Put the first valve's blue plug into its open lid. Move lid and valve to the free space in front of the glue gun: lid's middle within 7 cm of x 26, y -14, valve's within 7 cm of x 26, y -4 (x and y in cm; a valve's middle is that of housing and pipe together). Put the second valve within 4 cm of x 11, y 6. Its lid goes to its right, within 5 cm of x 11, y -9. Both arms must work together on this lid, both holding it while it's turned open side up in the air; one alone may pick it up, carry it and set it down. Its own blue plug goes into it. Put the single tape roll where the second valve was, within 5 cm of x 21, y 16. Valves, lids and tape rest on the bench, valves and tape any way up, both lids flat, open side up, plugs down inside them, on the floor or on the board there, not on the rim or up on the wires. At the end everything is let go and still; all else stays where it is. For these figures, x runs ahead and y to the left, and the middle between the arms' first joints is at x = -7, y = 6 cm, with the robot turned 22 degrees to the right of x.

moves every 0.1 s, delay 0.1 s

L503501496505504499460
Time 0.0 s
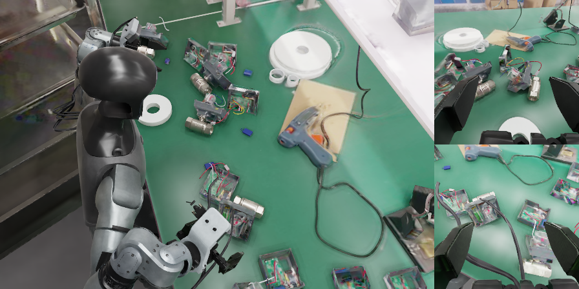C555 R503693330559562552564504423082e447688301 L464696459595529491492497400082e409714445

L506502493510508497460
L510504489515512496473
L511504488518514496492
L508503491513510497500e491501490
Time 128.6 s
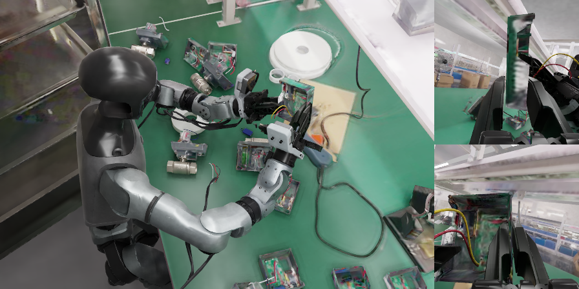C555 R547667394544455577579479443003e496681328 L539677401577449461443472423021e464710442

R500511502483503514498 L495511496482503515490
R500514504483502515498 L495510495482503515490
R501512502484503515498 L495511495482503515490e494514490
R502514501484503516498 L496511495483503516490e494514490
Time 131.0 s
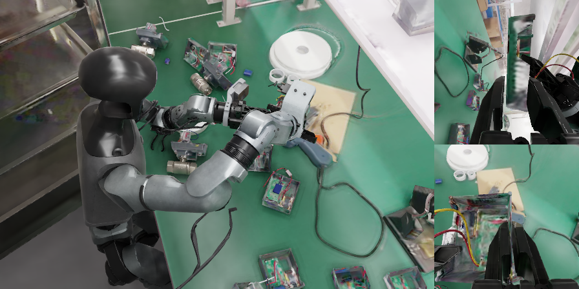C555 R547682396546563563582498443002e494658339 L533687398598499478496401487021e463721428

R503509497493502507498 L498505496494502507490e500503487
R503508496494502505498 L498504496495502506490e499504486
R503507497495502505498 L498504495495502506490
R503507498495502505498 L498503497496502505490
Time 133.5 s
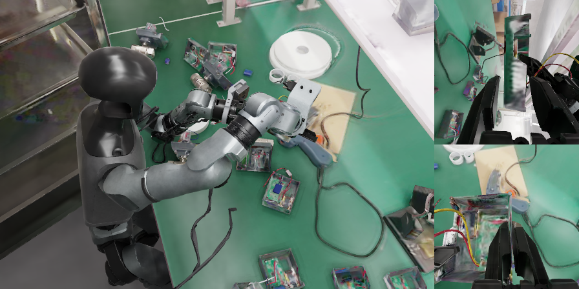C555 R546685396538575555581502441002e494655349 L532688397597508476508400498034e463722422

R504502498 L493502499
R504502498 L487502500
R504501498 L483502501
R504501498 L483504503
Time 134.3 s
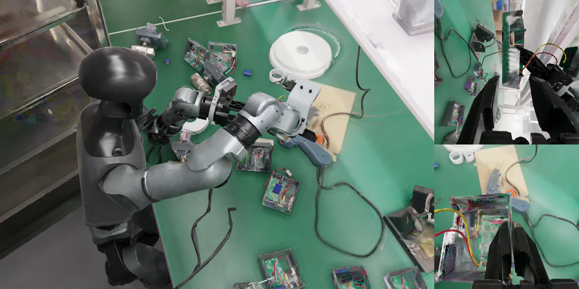C555 R546685396538575554581502441002e494655349 L524687398596507474507400499034e460724422

R504501498 L488506502513501500500
R500506496500498499499 L495507499510501501500
R496509494500496499499 L501508497509502502500
R491512496500492499499 L504509497511502502500
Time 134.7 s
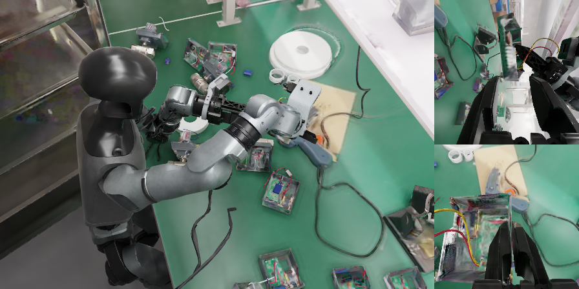C555 R546686394537575554581502442002e494656347 L521687399596508475504401486034e459725424

R488511499501491499499 L506509496511502502500
R490510497501493499499 L506509496510502502500
R490509498501493499499 L505509496509502502500
R490509498501492499499 L504509496508501502500e501499500
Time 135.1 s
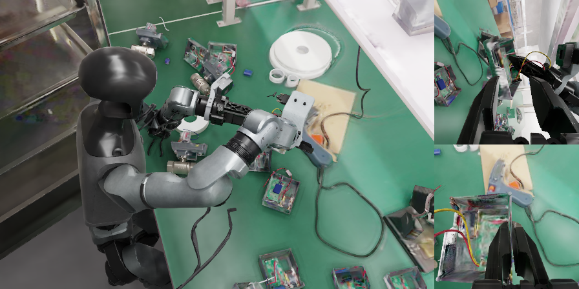C555 R543691392533575557586501448002e494658340 L522688399596510475503404474034e460724427

R489509497501492499499 L504508496508501502500e501499499
R489509497501492499499 L505507497508501502500
R489510498501492499499 L505507500509500502500
R489510498501492499499 L505508501509500502500
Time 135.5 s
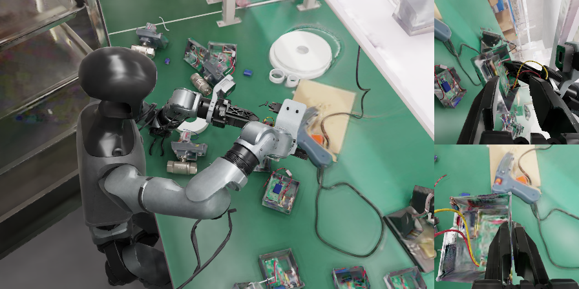C555 R539695390528576559590502456002e494659335 L523689397596512474502406465034e461723427

R493506498501494499499 L504507501507500502500
R492506499501494499499 L504507499506501502500
R492507497501493499499 L504507498507501502500
R491510495501493499499 L505508498508501502500
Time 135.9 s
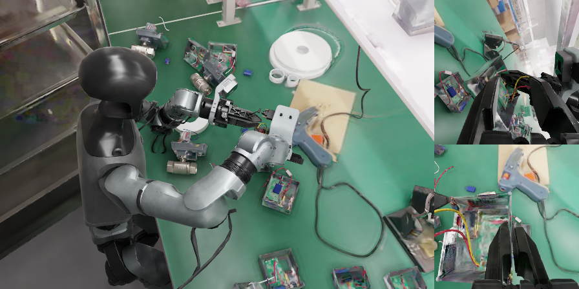C555 R536697389524575561592502461002e493661332 L524689397596513475501409459034e462722428

R490510496501492498499 L505508498508501502500e501499499
R489511497501492499499 L505508499508501502500e501500498
R489510497501491499499 L505507501508500501500
R492507498501494499499 L504506502507499501500
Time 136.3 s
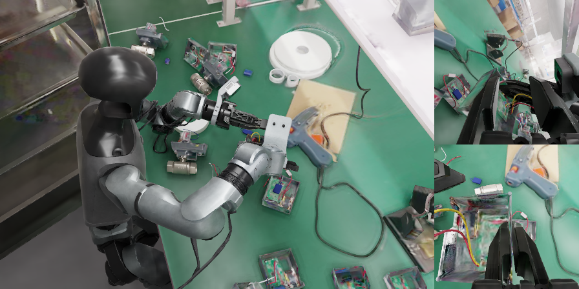C555 R532702386518575564595503470002e491663327 L526690396595515474500414450034e463721429

R493507497501494499499 L504505501506499501500
R492509497501493499499 L504506500507500501500
R491511495500492499498 L505507500508500501500
R490510495500492499498 L505507500509500501500
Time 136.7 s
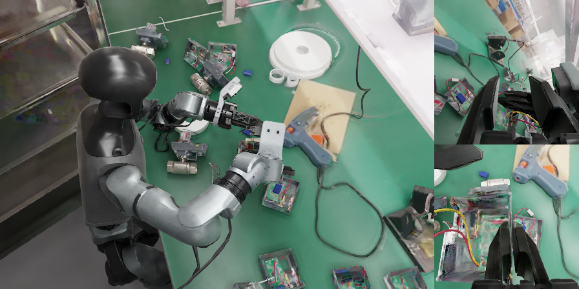C555 R528705385513575565597503477002e490664325 L527691396595515475498417444034e463720429

R489510496501492499499 L505507500509500502500
R489511495501493499499 L505507501509500502500
R492508497501494499499 L504507501506499502500
R492507497501494499499 L504508502506500502500e500500499
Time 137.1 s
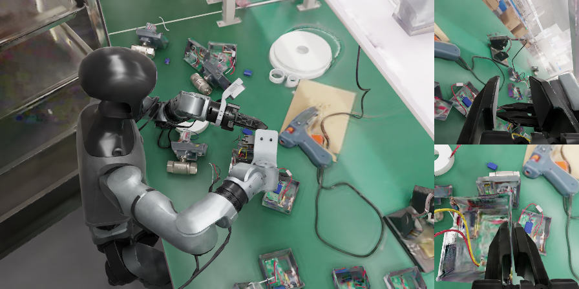C555 R525709383508575566599503485002e489665322 L528691395595517475497423436034e465719430

R491509497501493499499 L504507502507500501500
R489511495501492499499 L505506503508500501500
R489511496501492499499 L505506503508500501500
R489510495501492499498 L505506504508500501500
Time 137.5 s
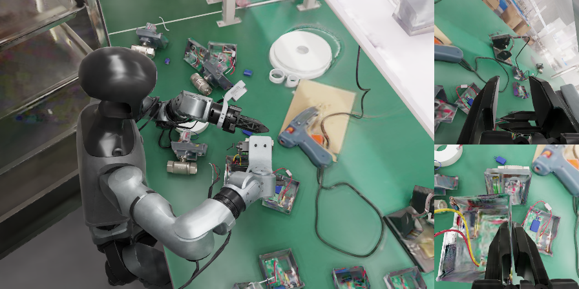C555 R521712381503574567600503492002e488667320 L529693395595519475496428431034e465718431

R489511495500492499499e497509493 L504507503508501501500
R491508497500494499499e498508495 L503507503506500501500
R493508498501494499499 L503507503506501502500
R495506499502494498498 L503507504506501502500
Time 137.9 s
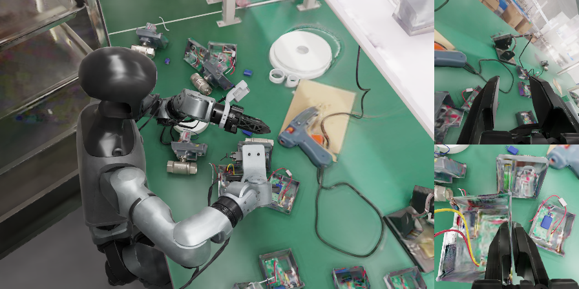C555 R518717379498575566600504499002e487669318 L530694395595520475494434425034e466717432

R494512497501495499498 L504507505507501502500e500499502
R494513497501495499499 L503507503506502502500e500500501
R493514497501495499499 L504506505506502501500
R493514497501495499499 L503507506506501501500
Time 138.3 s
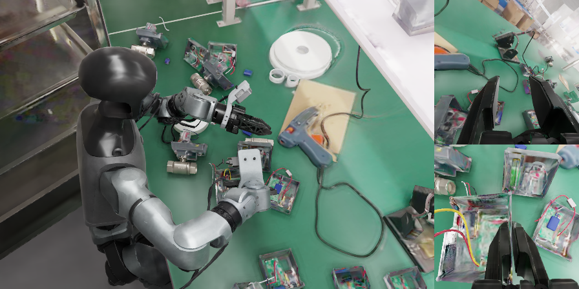C555 R516720378495574567600503504002e487671317 L531695396594521475492439421034e466716433

R492514496500495499499 L503506506506501501500
R495510497500496499499 L503504505504501502500
R497511499 L503506507506502502500
R498514500 L503509508508504502500
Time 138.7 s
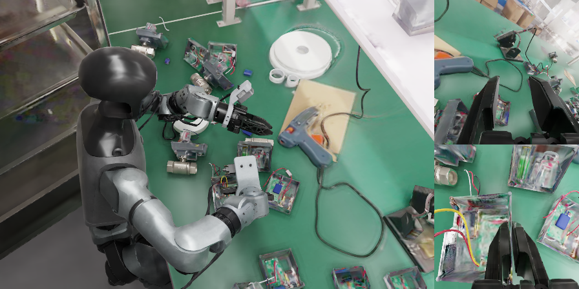C555 R514725377492575566600503510002e486672317 L532696397594523473489446417034e466715435

R497517500501498500499 L504511511510505502500
R498516500 L504510510509505502500e499496507
R500510500 L503511512509506503500e498496507
R500504500 L503511514510507503500
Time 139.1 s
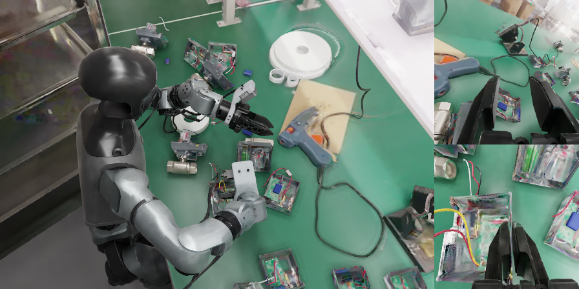C555 R512730377490574566599503511002e487674317 L533699399591527469483456412034e465713439

L502513517511507503500
L502509513508506502500
L501509512506506502500
L501509515507506502500
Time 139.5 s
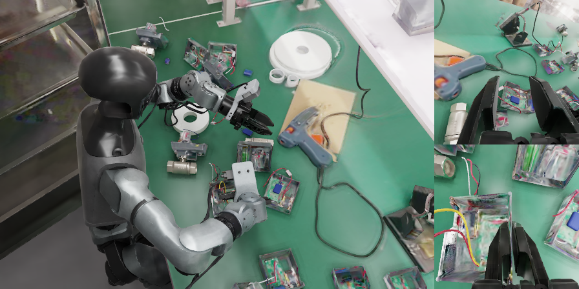C555 R512731377490574566599503512002e487675317 L533703402587532464475466409034e464710443

L501510518508506503500
L502509518508506503500e498492508
L501510518507506503500e498493507
L500510519507505503500
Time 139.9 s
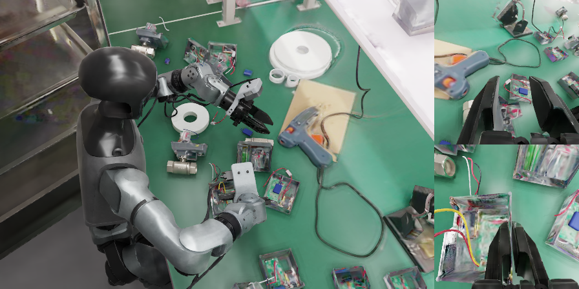C555 R512731377490574566599503512002e487675317 L533706406583538459468472410034e463708446

L500510520508505503500
L500509520508505503500
L500509515506503503500
L499510514506502504500
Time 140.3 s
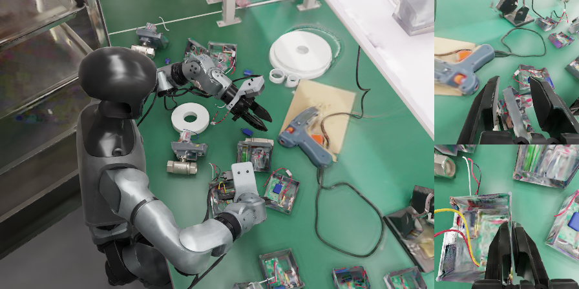C555 R512731377490574567599503512002e487675317 L532710411577545455460480411034e462704449

L498509515506503504500
L498510519507503505500
L497511518507503505500
L498510516506502504500
